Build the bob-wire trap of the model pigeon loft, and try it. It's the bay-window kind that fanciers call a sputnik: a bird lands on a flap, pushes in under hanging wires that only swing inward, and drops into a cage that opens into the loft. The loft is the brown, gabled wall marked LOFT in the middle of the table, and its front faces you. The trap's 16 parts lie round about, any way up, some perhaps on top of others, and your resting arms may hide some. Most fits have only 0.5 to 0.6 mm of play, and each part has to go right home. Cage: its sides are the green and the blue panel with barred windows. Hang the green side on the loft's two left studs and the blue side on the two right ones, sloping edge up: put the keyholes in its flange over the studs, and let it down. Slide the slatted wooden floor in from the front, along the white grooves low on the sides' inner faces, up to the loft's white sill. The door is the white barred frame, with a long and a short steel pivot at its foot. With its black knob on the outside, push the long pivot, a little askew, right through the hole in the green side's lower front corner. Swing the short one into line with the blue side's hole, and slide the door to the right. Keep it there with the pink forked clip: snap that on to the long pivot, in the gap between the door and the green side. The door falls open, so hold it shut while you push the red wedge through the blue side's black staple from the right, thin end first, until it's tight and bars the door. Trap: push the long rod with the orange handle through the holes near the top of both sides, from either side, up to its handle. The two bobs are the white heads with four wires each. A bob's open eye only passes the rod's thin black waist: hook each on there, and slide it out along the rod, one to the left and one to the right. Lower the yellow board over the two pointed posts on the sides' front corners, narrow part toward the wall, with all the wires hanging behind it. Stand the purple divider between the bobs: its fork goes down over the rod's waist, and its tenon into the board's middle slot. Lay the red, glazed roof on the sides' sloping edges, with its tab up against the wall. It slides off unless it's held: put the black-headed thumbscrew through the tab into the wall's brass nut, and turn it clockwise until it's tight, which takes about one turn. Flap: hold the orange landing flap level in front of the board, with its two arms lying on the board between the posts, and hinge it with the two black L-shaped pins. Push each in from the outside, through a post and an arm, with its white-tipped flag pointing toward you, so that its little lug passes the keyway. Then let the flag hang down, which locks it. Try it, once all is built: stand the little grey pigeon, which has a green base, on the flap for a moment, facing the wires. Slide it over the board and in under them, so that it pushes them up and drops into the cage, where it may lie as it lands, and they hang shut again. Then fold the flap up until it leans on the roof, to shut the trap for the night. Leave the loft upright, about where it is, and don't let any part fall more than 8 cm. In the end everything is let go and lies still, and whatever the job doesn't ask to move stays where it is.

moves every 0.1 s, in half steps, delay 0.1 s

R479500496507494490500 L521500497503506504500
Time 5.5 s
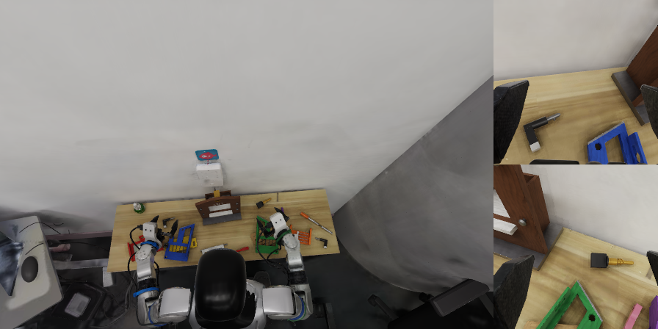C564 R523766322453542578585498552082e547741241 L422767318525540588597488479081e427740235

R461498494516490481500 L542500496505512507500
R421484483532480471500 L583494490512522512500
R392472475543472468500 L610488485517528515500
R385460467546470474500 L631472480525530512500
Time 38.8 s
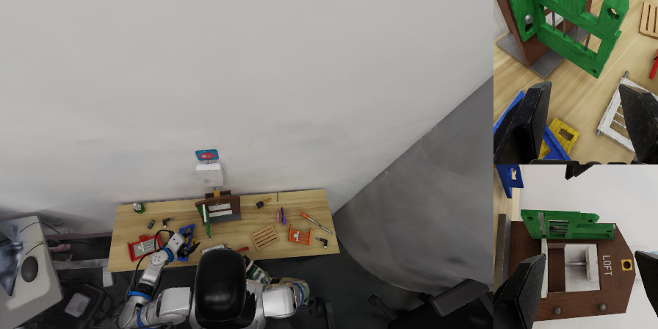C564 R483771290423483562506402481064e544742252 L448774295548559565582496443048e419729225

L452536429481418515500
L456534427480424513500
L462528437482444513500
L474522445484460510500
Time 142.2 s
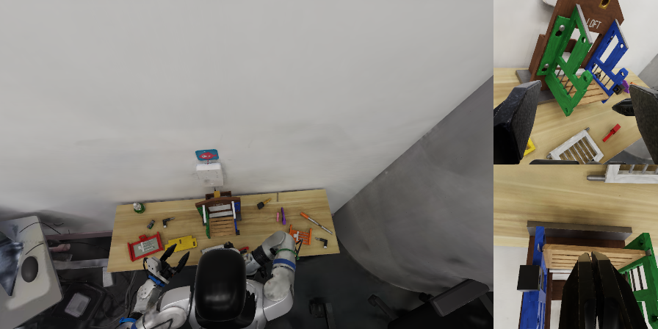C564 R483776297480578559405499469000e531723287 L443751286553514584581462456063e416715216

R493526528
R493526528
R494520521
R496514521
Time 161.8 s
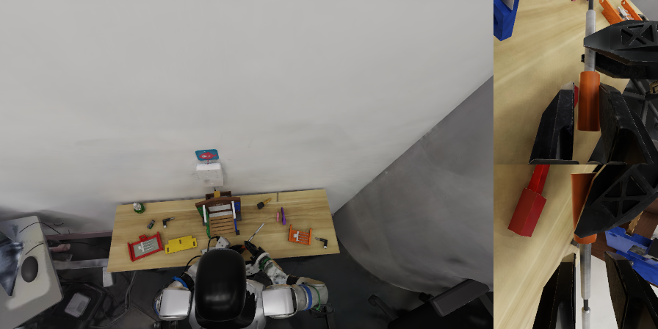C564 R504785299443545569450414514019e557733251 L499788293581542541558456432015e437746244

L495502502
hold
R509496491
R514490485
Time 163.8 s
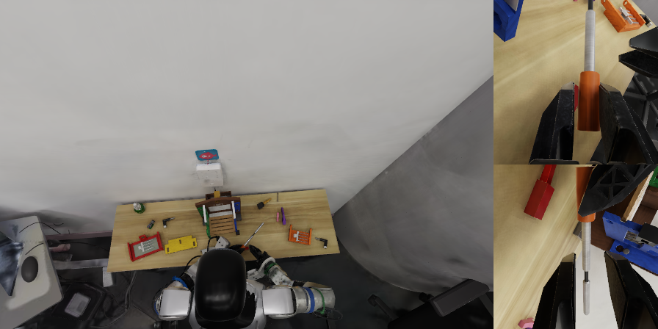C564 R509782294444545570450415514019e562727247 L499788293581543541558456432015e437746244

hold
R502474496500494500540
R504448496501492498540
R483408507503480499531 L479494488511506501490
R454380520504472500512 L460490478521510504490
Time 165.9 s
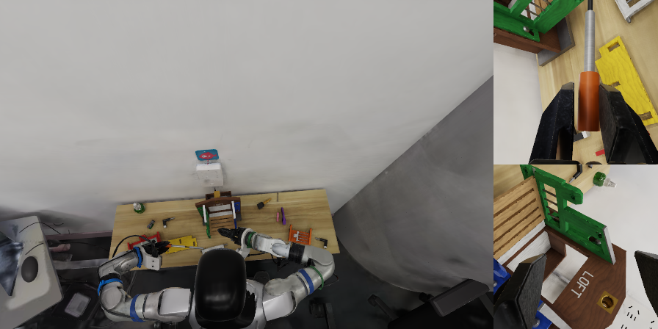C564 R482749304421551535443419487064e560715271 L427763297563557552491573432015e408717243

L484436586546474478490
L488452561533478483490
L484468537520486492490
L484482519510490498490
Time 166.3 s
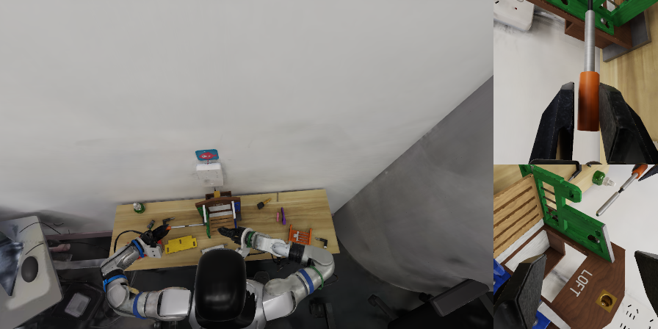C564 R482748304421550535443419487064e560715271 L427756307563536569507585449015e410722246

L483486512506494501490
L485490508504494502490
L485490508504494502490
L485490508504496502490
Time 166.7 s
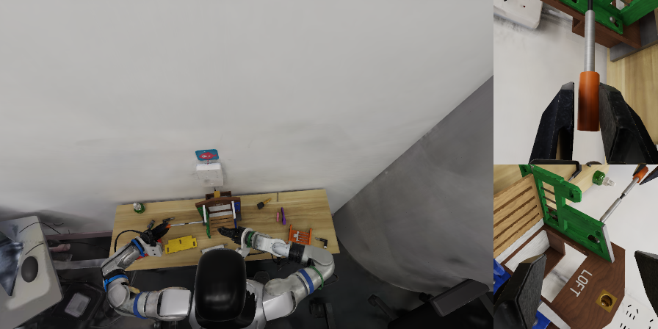C564 R482748304421550535443419487064e560715271 L427756308562536570508586449015e410722246

L487490507
L491494504
hold
hold
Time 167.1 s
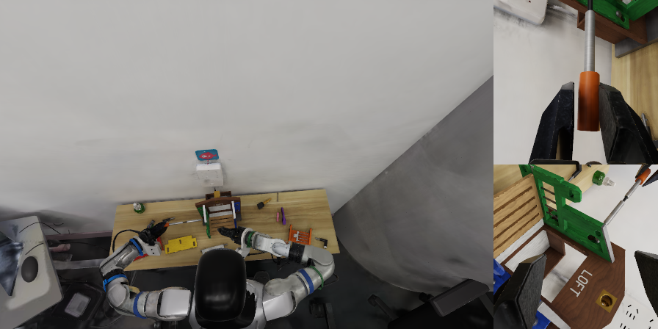C564 R482748304421550535443419487064e560715271 L425755309561535572508587451015e410722246

hold
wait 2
L504498500
L511498501
L514498503
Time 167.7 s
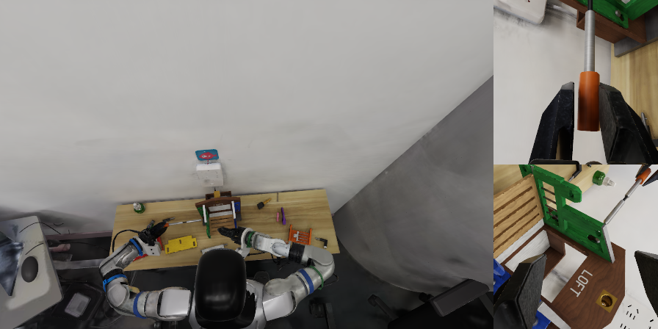C564 R482748304421550535443419487064e560715271 L426755308561536571507586450015e410722246

L513494506
L508494506
L504496504
L501496503
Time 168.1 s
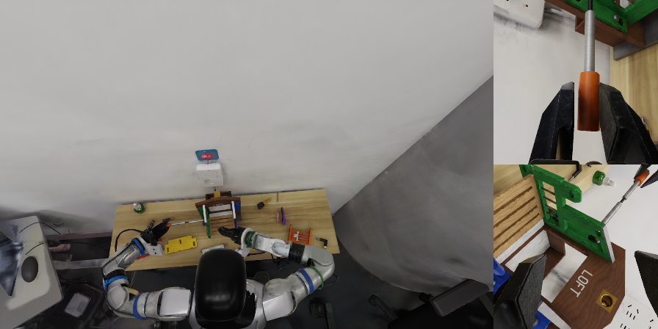C564 R482748304421550535443419487064e560715271 L427755309561536571507587451015e410722245

hold
hold
L503496504
L504496504
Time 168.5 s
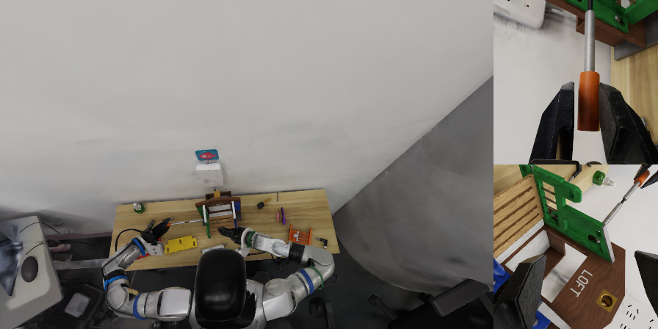C564 R482748304421550535443419487064e560715271 L427754309561535571508587451015e410722244

L510496503
L513498502
L514498503
L513496504
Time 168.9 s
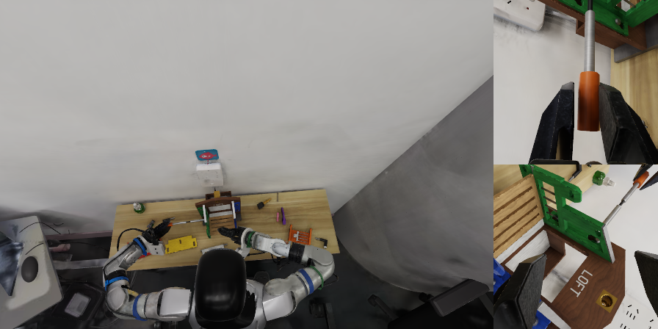C564 R482748304421550535443419487064e560715271 L429754309561535571508587451015e410722244

L509498504
L505498503
hold
hold
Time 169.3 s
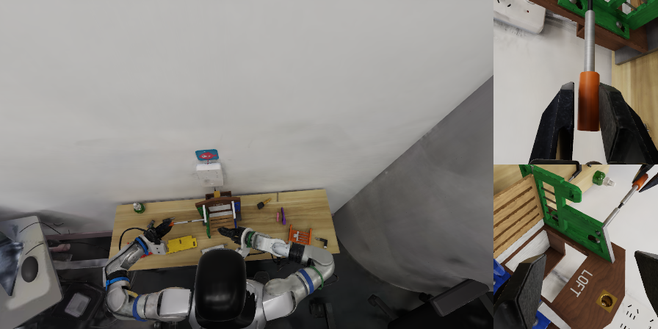C564 R482748304421550535443419487064e560715271 L430754310561536571507587451015e410722243

hold
hold
L514500503
L530500504
L539500506
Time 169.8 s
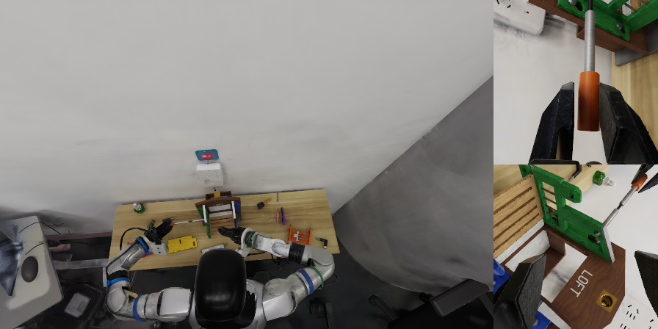C564 R482748304421550535443419487064e560715271 L433754310560535571508587451015e410722242

L543498508
L529498505
L525498504
L525500504
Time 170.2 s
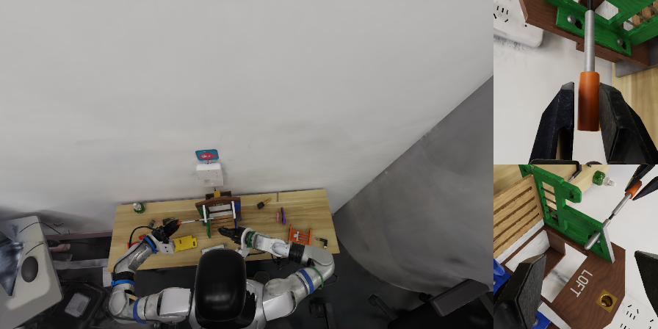C564 R482748304421550535443419487064e560715271 L438754311560535572508587451015e411723240

L527500504
L519500503
L516500504
L519500503
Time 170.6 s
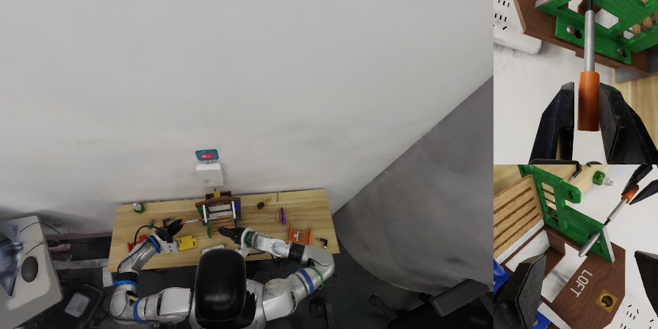C564 R482748304421550535443419487064e560715271 L441754311560535571508586450015e411724240

L521500504
L521500504
L519500503
L513500502
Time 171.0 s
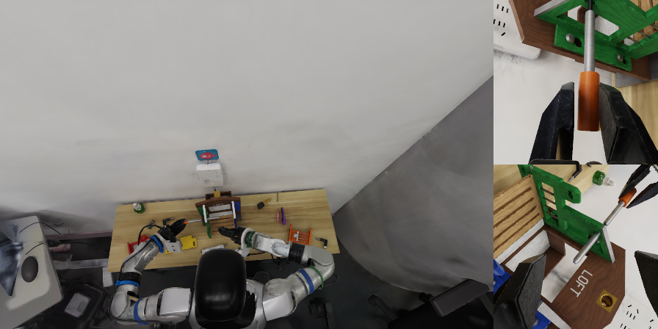C564 R482748304421550535443419487064e560715271 L444754312560535572508586450015e412724239

L506500501
L504500500
L504502500
L504502500
L504502500
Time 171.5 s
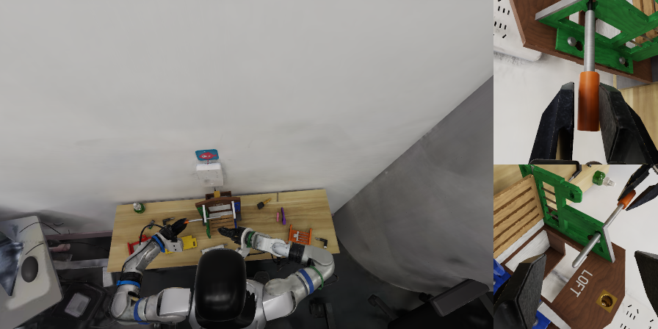C564 R482748304421550535443419487064e560715271 L444754312560535572508587451015e412725239

hold
hold
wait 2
L504500500
L509500500
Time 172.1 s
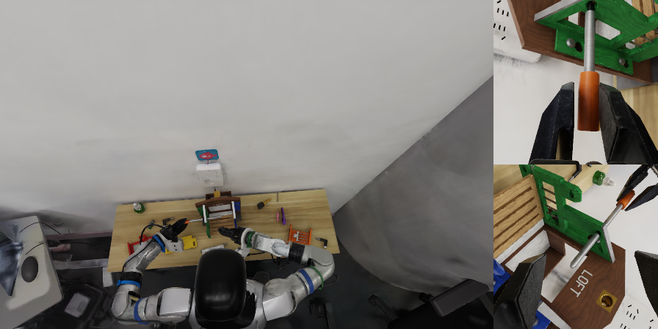C564 R482748304421550535443419487064e560715271 L445754312560535572508587451015e412725239

L511500501
L513500502
L513500502
L513500502
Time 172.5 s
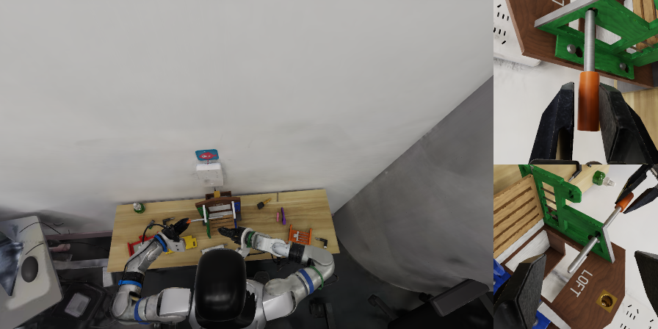C564 R482748304421550535443419487064e560715271 L447754312560535572508587451015e412725239

L511500501
L509498500
L509496500
L508496497
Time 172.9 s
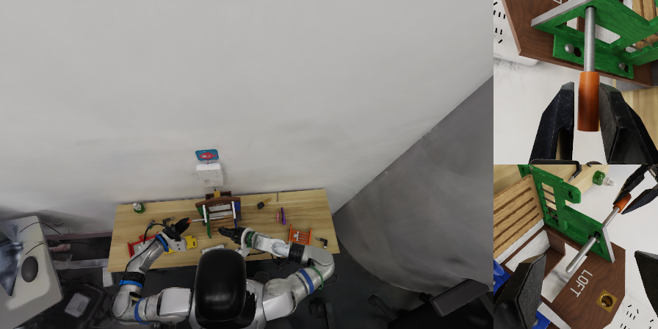C564 R482748304421550535443419487064e560715271 L447755313559536572508587451015e412726239

L508496497
L508496497
L507496499
L503498499
hold
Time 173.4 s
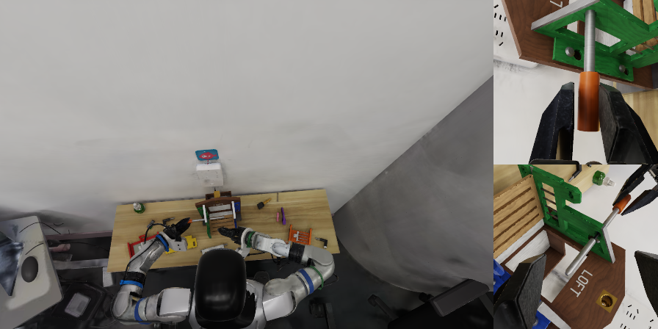C564 R482748304421550535443419487064e560715271 L448754313560535572508587451015e413726239

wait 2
L511500501499500502490
L521500502499498502490
L530500504
L528504503498496504490
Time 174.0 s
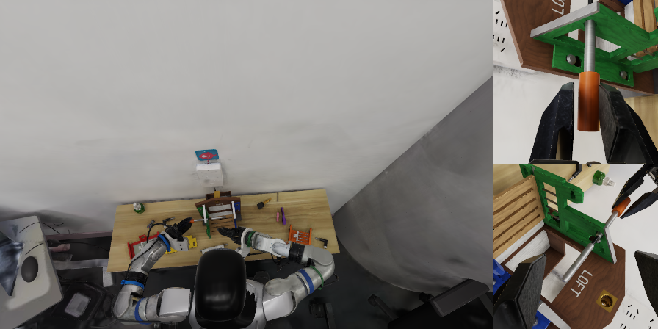C564 R482748304421550535443419487064e560715271 L451754313560535572508587451015e413727239

L523504503497496505490
L521506504497496505490
L518506504
L516506504
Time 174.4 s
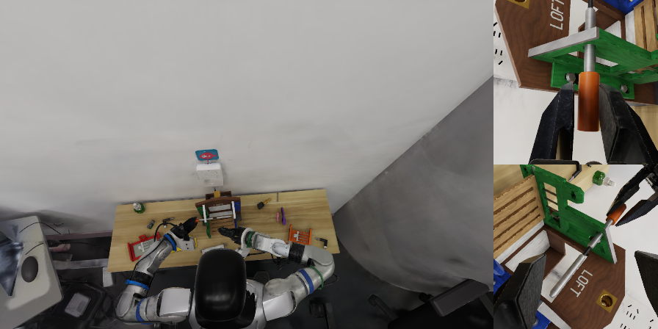C564 R482748304421550535443419487064e560715271 L456754313559536573507587451015e414729239

L507506504
L507506504
L510506503
L508504502
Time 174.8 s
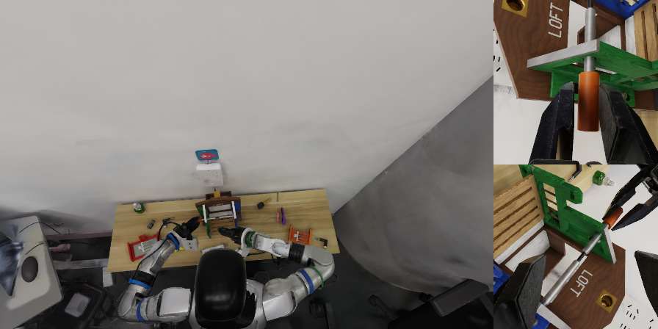C564 R482748304421550535443419487064e560715271 L457754314558537573507587451015e415730240

L510502503
L513502502
L512502504
L505502503
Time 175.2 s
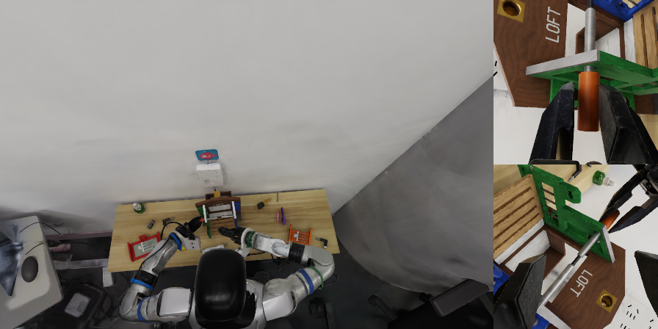C564 R482748304421550535443419487064e560715271 L459754314558537573507587450015e415731240

hold
hold
hold
R493486505496508513491
R487472513491514527491
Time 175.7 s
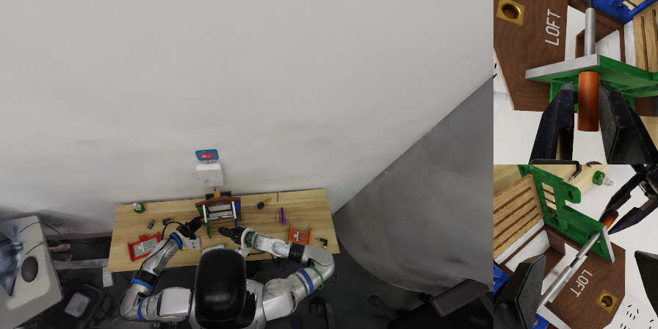C564 R481748304421550536444418488061e560716271 L459754314558537573507587450015e416731240

R484448532486528551495
R485430548483536565500
R503424566480548572500
R522424582480554572500
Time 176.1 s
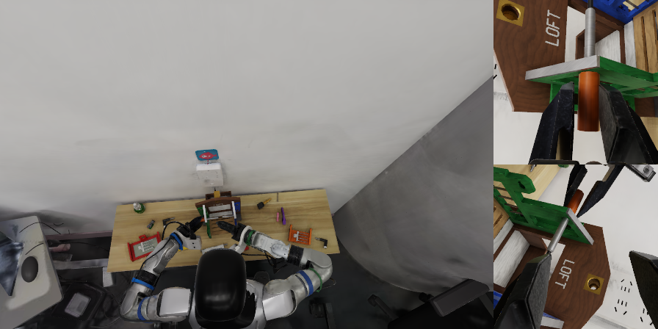C564 R479737312417522551480402509056e558722268 L460754314558537573507587451015e416731240

R545436589480560572500
R562444596481564569500
R585460594481568564500
R599470592480570562500
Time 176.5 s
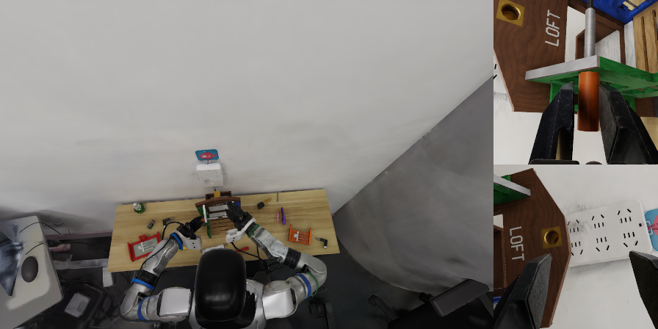C564 R490730328438499578527406520056e555730264 L460754314558537573507587450015e416731240

R616490582480572559500
R625502576479574556500
R636518563479576552500
R641528552477576551500
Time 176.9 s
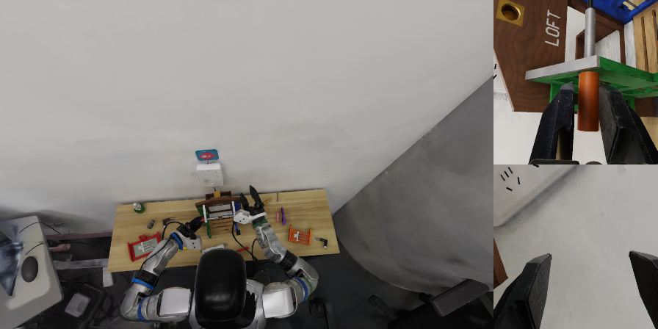C564 R508730339474496596561422513056e549736261 L460754314558537573507587450015e416731240

R641540535475576550500
R644548525475576550500
R637558508474574552500
R633564497474572552500
